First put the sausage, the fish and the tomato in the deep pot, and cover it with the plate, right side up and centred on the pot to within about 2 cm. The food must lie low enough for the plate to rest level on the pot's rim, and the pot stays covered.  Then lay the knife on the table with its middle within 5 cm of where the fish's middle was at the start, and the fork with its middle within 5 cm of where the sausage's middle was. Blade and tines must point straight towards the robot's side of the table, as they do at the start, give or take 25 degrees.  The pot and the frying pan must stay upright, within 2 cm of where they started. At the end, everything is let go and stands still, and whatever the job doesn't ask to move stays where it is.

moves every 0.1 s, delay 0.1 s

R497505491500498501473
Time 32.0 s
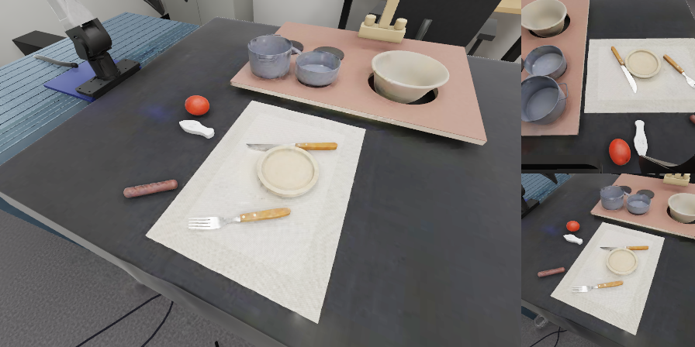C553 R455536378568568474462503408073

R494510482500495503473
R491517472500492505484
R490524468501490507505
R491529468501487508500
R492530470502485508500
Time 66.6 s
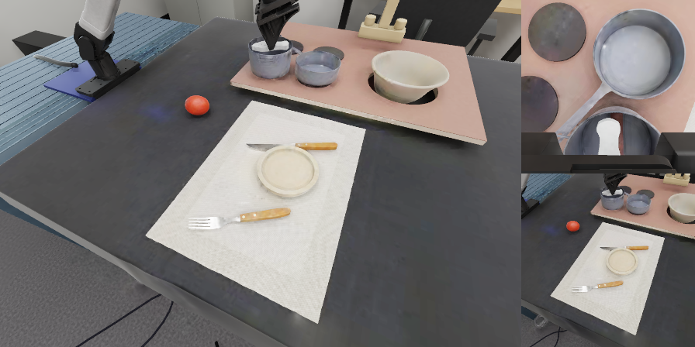C553 R503567408538592507497509400031

R499517500500499503490
R499518500500499504490
R500517500500499503490
R500515500500499503490
R500512500
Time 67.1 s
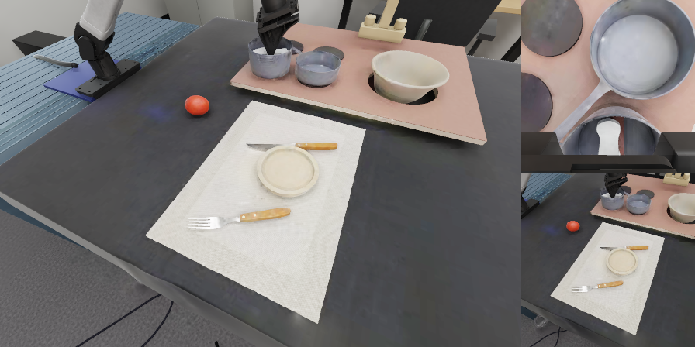C553 R502572408534594507496509400031

R501508500
R501504500
R501503500
R501503500500499500514
R501504500500499500512
R501503500500499500512
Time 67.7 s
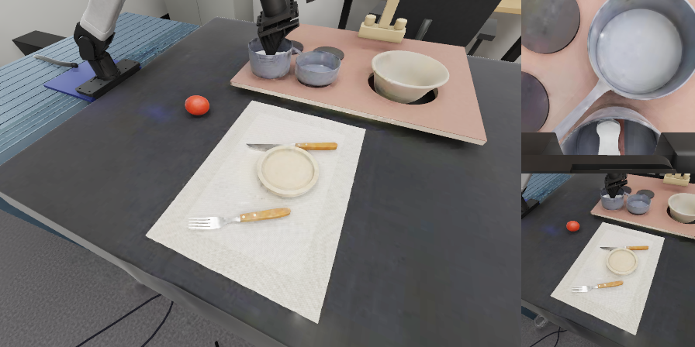C553 R502574408533594507496509400041

R501503500
R501503500
R500503500
R500502500
R499502500
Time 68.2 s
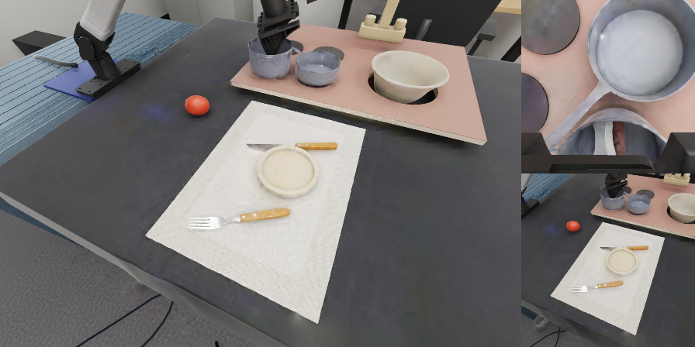C553 R503574408533594507497509400042

hold
hold
hold
hold
hold
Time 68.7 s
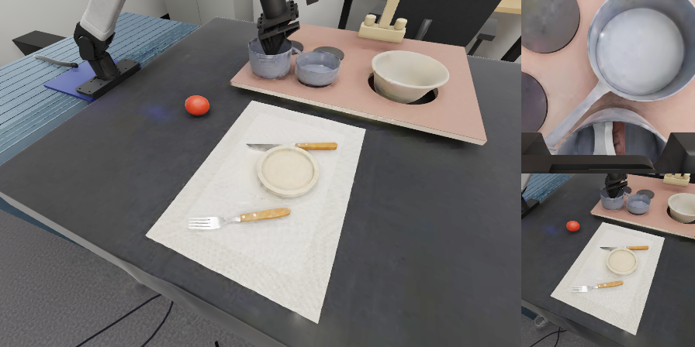C553 R502574408533594507497509400042

hold
R500488500500500498500
R500476500500500495500
R501462500500500491500
R501448500499500488500
R496437496499500486532
R493431492499500484532
R481444485499500487521
R472460480499500491500
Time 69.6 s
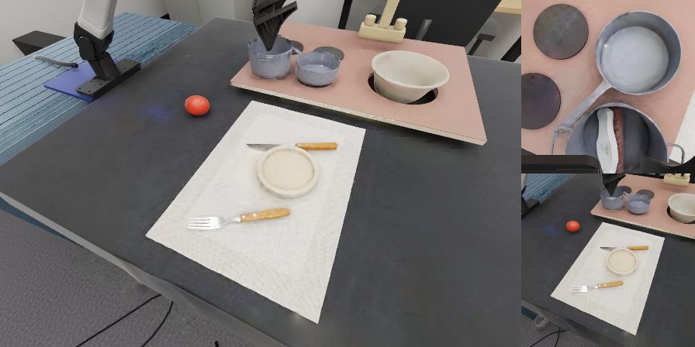C553 R500561408542590507499508400075

R466475473499500495500
R467482471499500496500
R468484473499499496500
R468482476499498495500
R469483477498497494500
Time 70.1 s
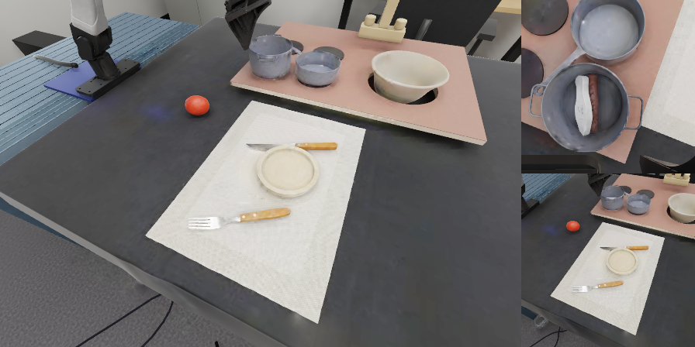C553 R484560397539592505497507400074

R469485477498497494500
R469490478498497494500
R469494478498498494500
R470499479498498495500
R472501480498497495500
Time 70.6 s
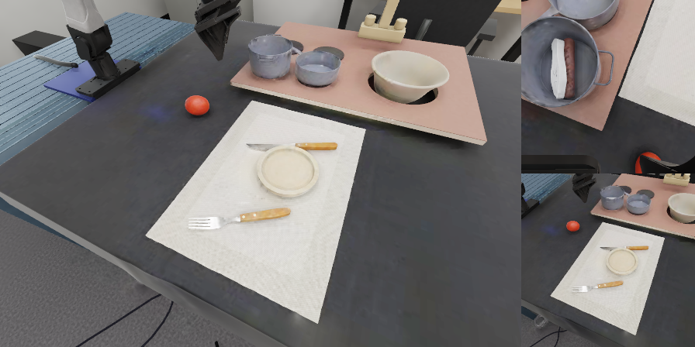C553 R469563388538592504498506400074

R474503480498497494500
R473504480498497494500
R473503479498497494500
R477501480497497494500
R486497485497497493500
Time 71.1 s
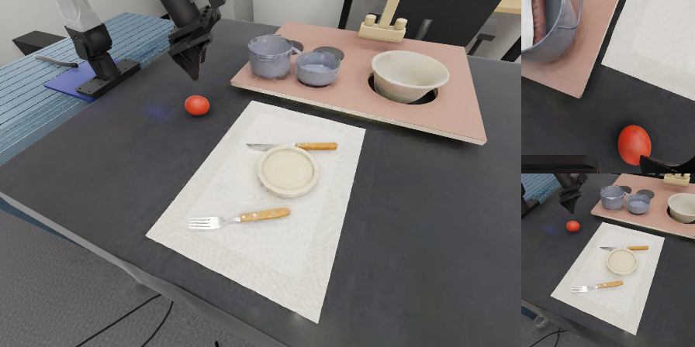C553 R455570380536593505498506400074

R490496488497497493500
R492495490497497493500
R492494490498498494500
R493493491498499495500
R495492492498499495500
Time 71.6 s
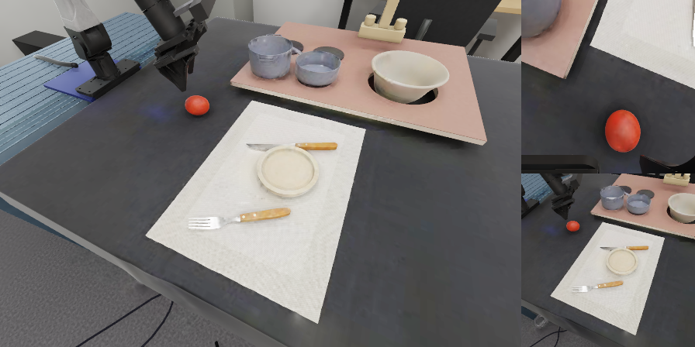C553 R449574376537593504500505400074

R496492494498499495500
R496492494498499495500
R496492494498499495500
R496492494498500495500
R497491495498500495500
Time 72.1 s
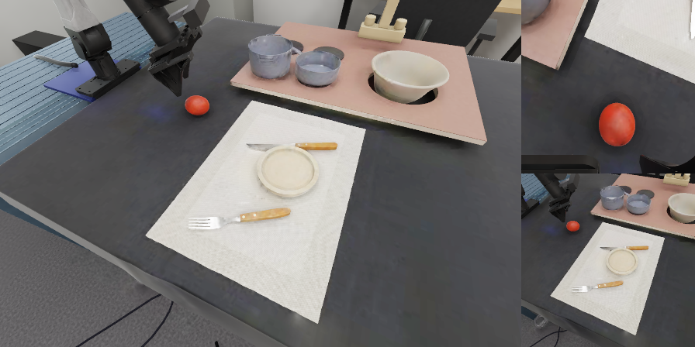C553 R446576374536593504501504400074

R500490496498500495500
R502488497499500495500
R503488498499500495500
R503488498499500495500
R502488498499500495500
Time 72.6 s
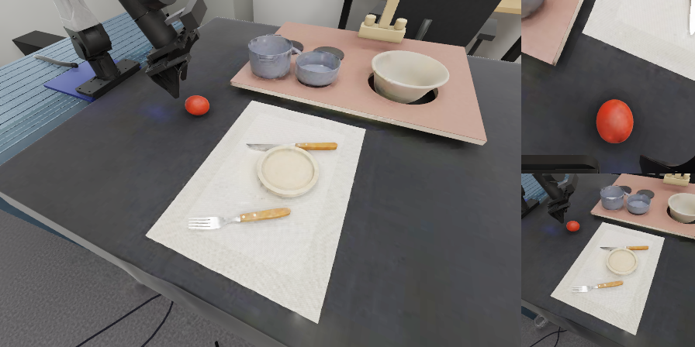C553 R445576373537593504501504400074

R502490498499500496500
R502493499
R501498500
hold
hold
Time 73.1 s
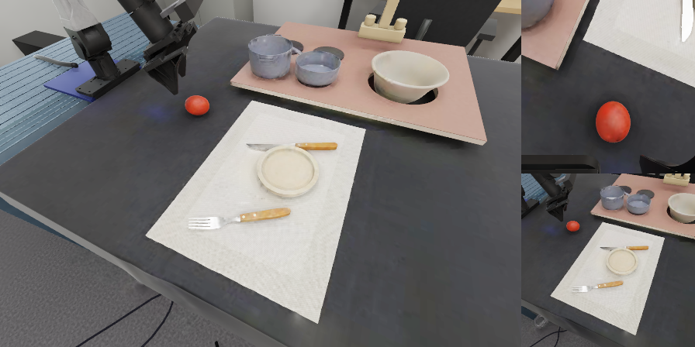C553 R446573373540591503501503400074

R509506496500500502500
R518512492500500504500
R523520491500500505500
R521525491499501506500
R514521494499501505500
R509518495498502504500
R508515494498502502500
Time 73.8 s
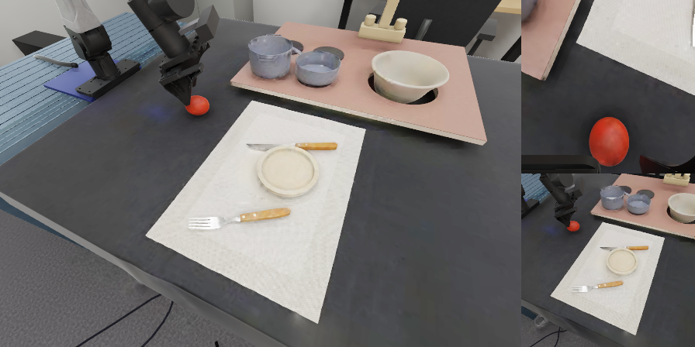C553 R451581371535593505502505400074

R507515495498502502500
R505515497499502503500
R503516499499502503500
R502516500499502504500
R501517500499501504500
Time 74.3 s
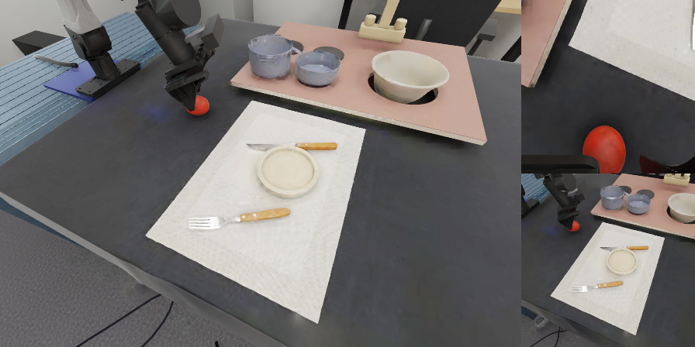C553 R454583370536593503501503400074

R499520501500501505500
R498519501500502505500
R497515501500502504500
R496513502500502504500
R496512502500501504500
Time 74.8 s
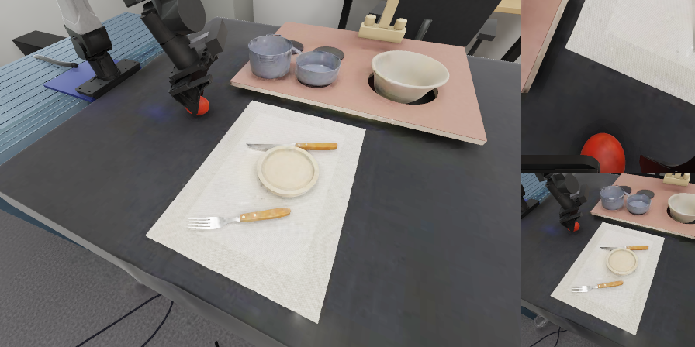C553 R455585369536593503501503400074

R496511503501501504500
R495511503501501504500
R495510503501501504500
R496507502500501503500
R498503500
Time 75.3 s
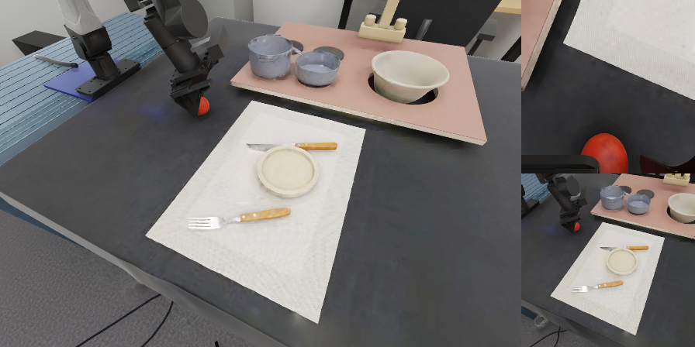C553 R454588370533594503501503400074

hold
hold
hold
R501500500500500500460
R501500500500500500460
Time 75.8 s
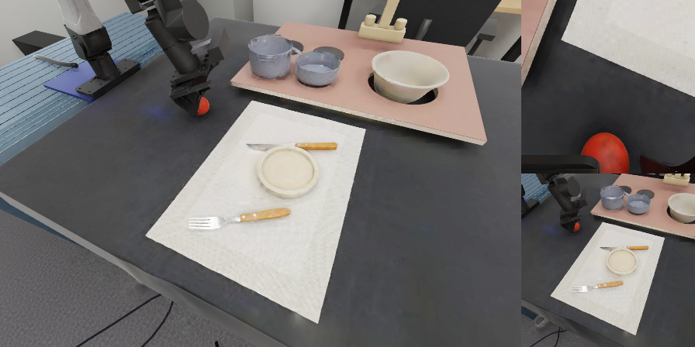C553 R453588370533594503500503400061

R501500500500500500460
R501499500500500500460
R501499500500500500460
R501499500500500500460
hold
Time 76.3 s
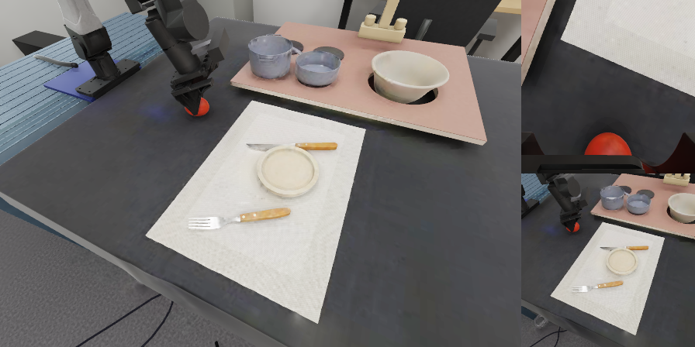C553 R453588370532595503500503400048

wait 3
R501487500500500499490
R502475500499500498490
R504461502498500498490
R507450503496501497490
R510444506495501496490
R511443508495501496490
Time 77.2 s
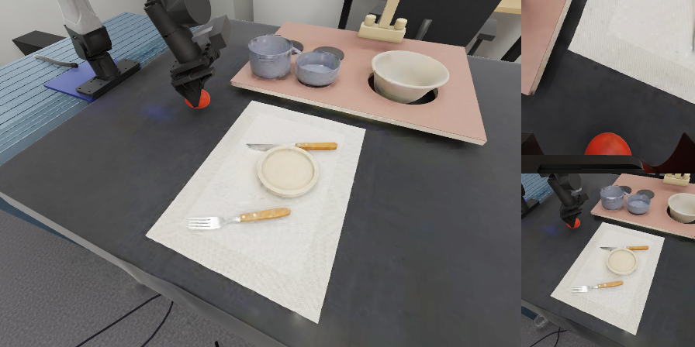C553 R457578371534594501501501400048

R510447511496502497490
R509451512497502498490
R508453514497503499490
R509452514497503498490
R513457515497503498490
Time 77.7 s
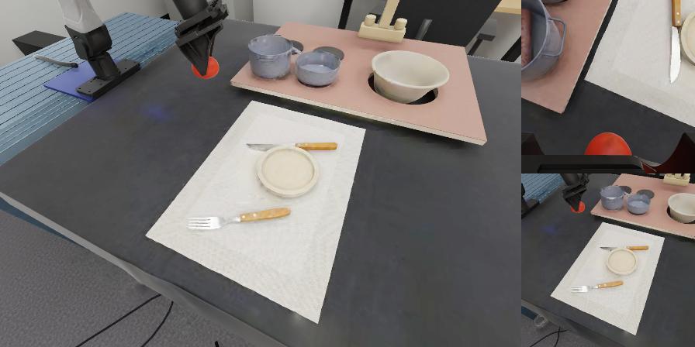C553 R465561375539592496501496400048

R515462517497503499490
R520474519497503500490
R523486521497503502490
R524497522498504502490
R526502521498504502490
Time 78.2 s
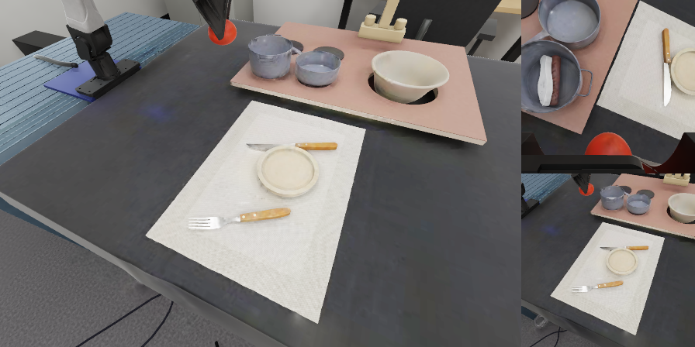C553 R479550386543590492500491400048

R527502520497505501490
R530501519496505499490
R531501519496504498490
R528500517496504499490
R520499510497504499490
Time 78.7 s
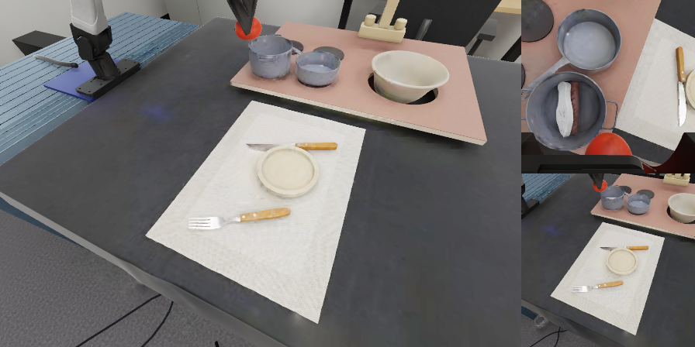C553 R491552395544589488499487401048

R515499507497504500490
R511499505498503500490
R511499504498503500490
R510500505
R506500505
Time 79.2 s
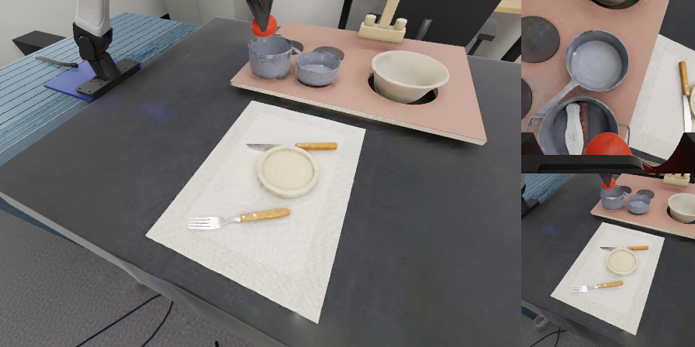C553 R499553399546588485496485401048

R504500504498501501490
R503500502
R503499502
R505499502
R503499502
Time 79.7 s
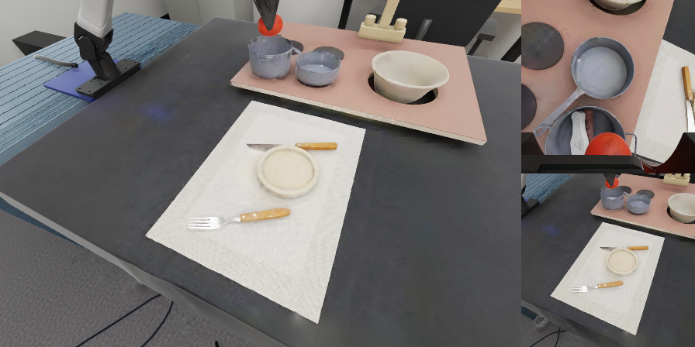C553 R502553401546587484496484401048

hold
R497500499
R496500498
R497499497
R497499498
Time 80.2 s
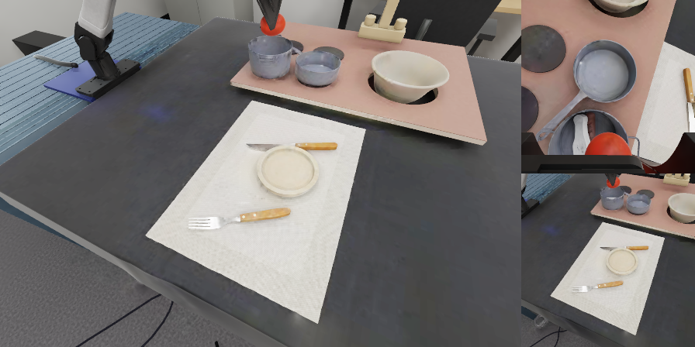C553 R503553402546587484496484401048

R497499498
R498499498
R499499498
hold
hold
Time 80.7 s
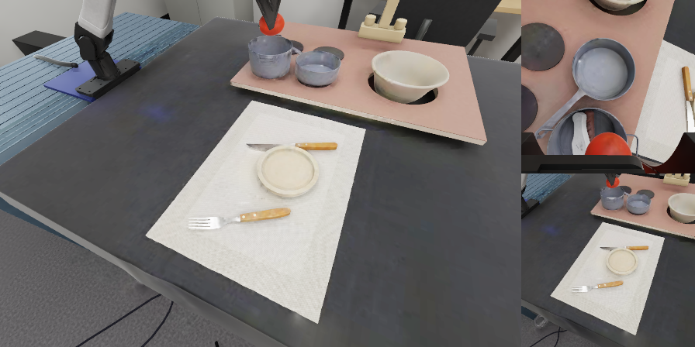C553 R502553402545588483496483401048

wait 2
R500507499500501501490
R500513499500501502490
R500520499500500504490
R500526500500500505490
R500531500500500506490
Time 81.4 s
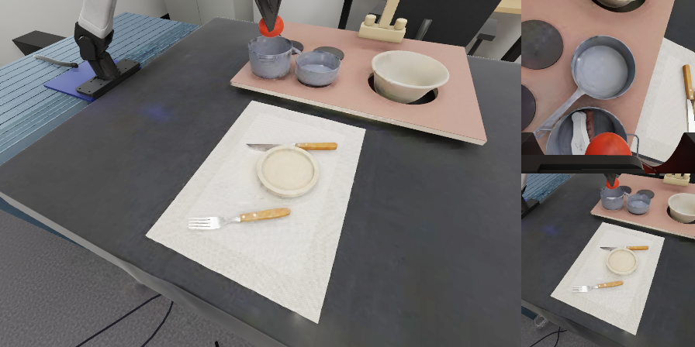C553 R502556402543589483496483402048

R500531500500500506490
R502522499500500504490
R503519499500500503490
R503516500500500502490
R503514500500500502490
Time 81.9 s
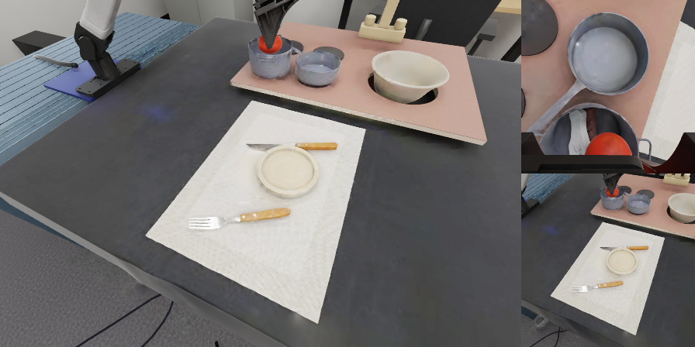C553 R501565401535592483497483402048

R503512500
R503511500500500501490
R503509500
R503510500500500501490
R503511500
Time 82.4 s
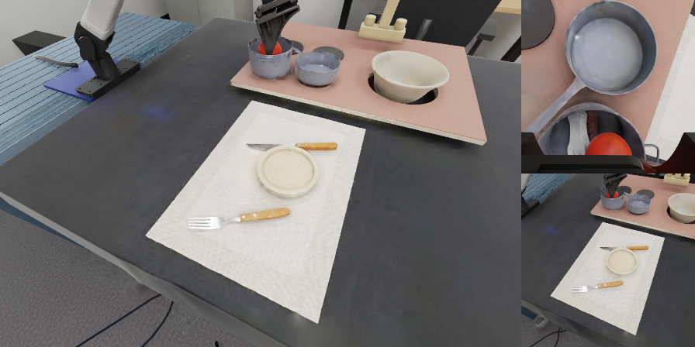C553 R501568401533593483498483402048

R503511500
R503507500
R503504500
R502504500501500499514
R502504500501500500512
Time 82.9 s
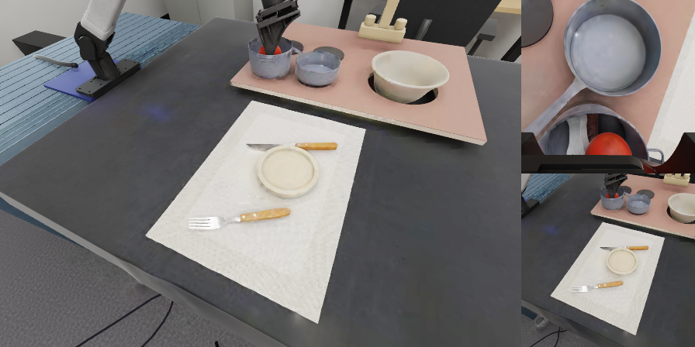C553 R502570401532593483498483402048

R501503500500500500512
R501501501
R501501501
hold
hold
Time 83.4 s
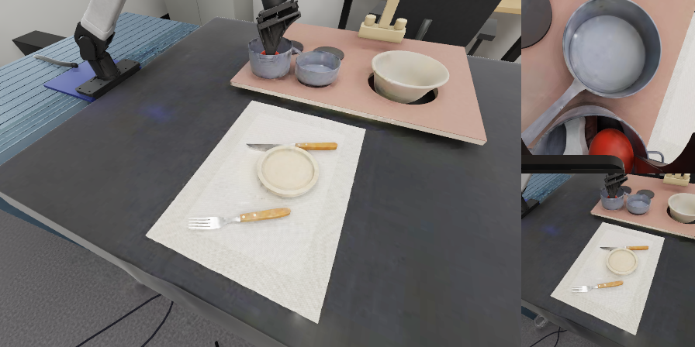C553 R502571401532593482498482402059

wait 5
R500490501501500498500
R500479501501500495500
R500465500501500492500
R501452499500500489500
R498444490503505485467
R495439482506510483467
R492449470509516483479
R492462462511520485500
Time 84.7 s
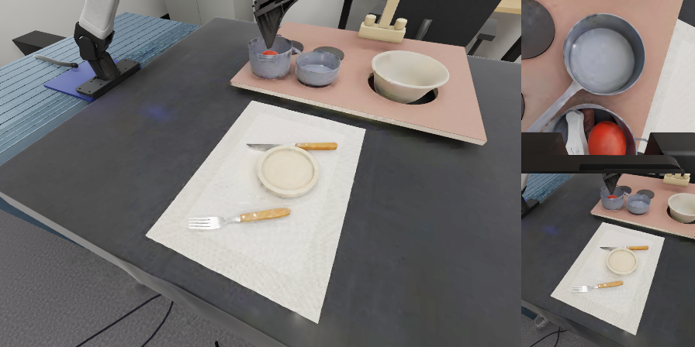C553 R500559396541590485486490402024

R491477461513521487507
R491484465514521489500
R492485469514521489500
R494481471513520487500
R495479471513520486500
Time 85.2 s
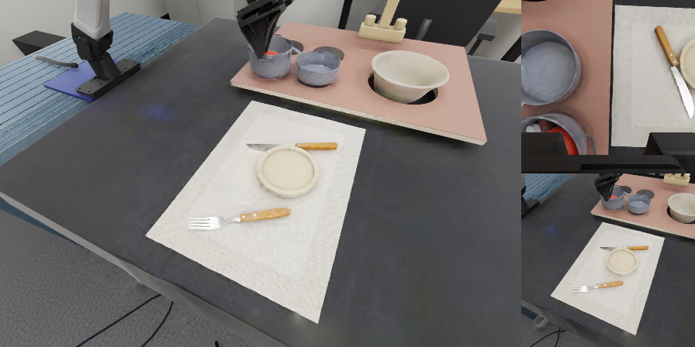C553 R496562381541590487460505409026

R495480470513521485500
R497483469513521485500
R497487469512521486500
R498489470512521486500
R498490470512521486500
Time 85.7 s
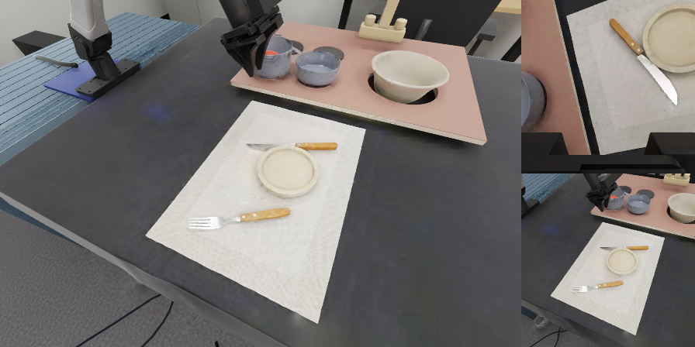C553 R493566368545589490436524427026

R498490470512521485500
R499488468511521485500
R500488468511521485500
R501487468510521485500
R501490468511521486500
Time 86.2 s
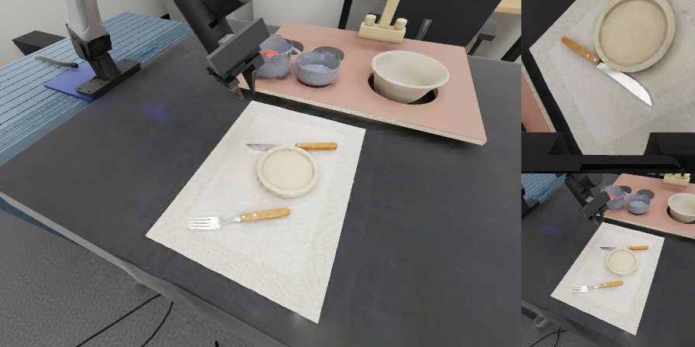C553 R489571355551586491422541453026

R500494468511521487500
R499497467512521488500
R498504466512521489500
R498509467513520491500
R497512470513519492500
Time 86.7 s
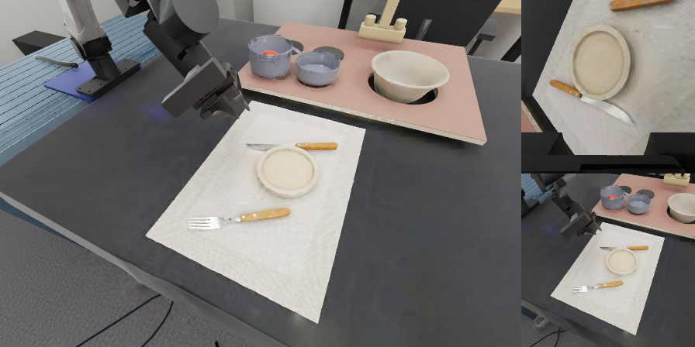C553 R487573341557581488418555483026

R499508479511515493500
R500503483509512494500
R502500485507510494500
R502500486505509494500
R501499485504508495500
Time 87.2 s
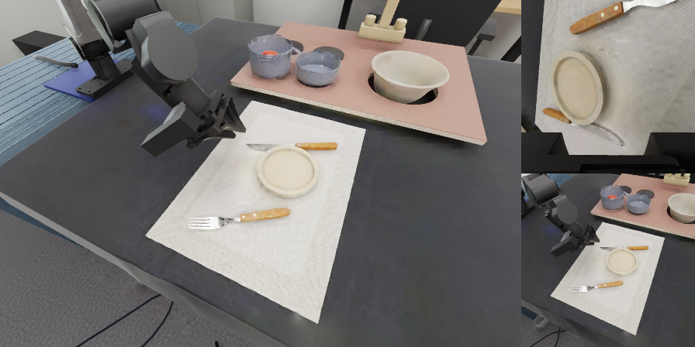C553 R486578334559580488420560505026

R500498486503507496500
R500498490502505497500
R500498491502505497500
R501497491502505497500
R500498489502505497500
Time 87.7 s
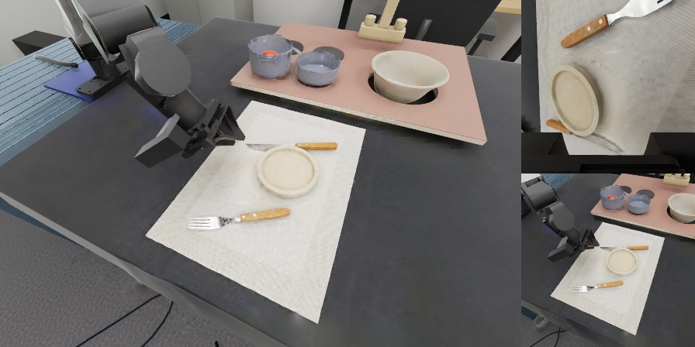C553 R486579331560579487422562513026

R499500489503505497500
R499499491502503498500
R500496494500502498500
R502493495
R503491496
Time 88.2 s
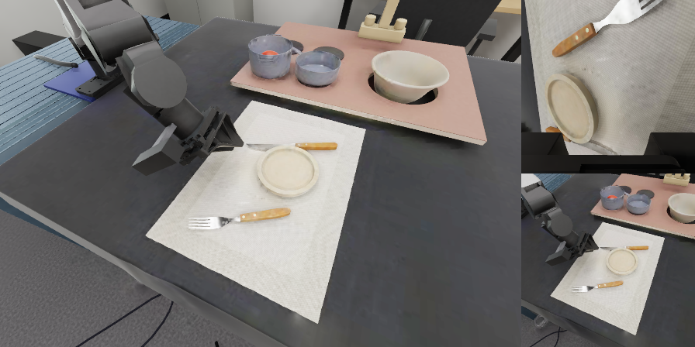C553 R485581329560579487423561518026

R502491497
R502491497
R502492497
R501492497
R501492497
R501493497
R501493498
R501493498
R501493498
R501494498
R500494498
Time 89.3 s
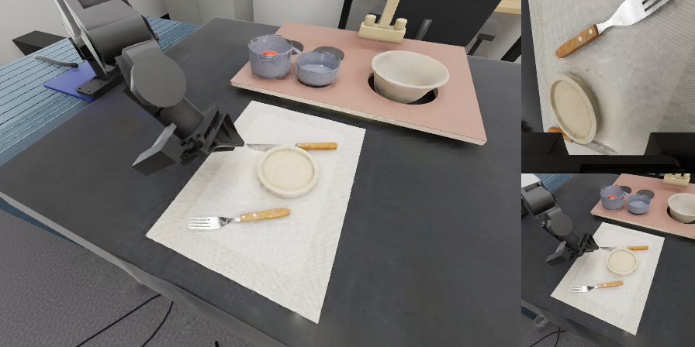C553 R486581328561578486424562518026

R500496499
R500496500
R500496500
R501496500
R500497500
hold
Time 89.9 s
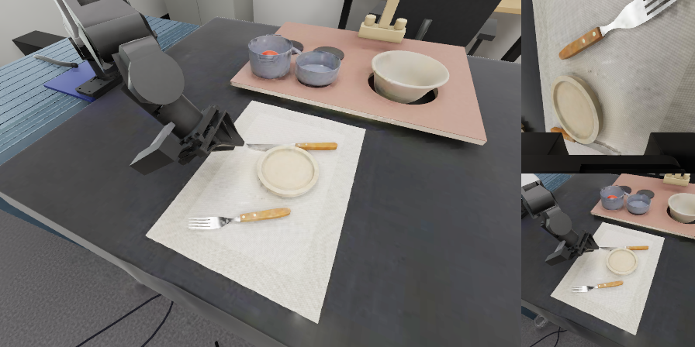C553 R486579328561578486424563518026

hold
hold
hold
R506504495
R511507489501501500500
R517512483501502500500
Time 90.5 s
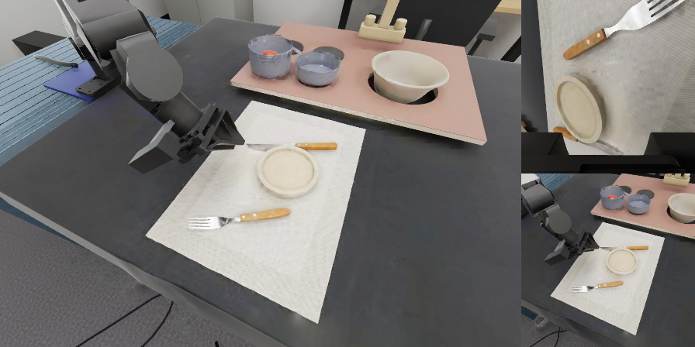C553 R487576326563576484426565516026

R516526484504503503500
R510540492507503506500
R505548498509502508500
R501546501508502508500
R501541500507502507500
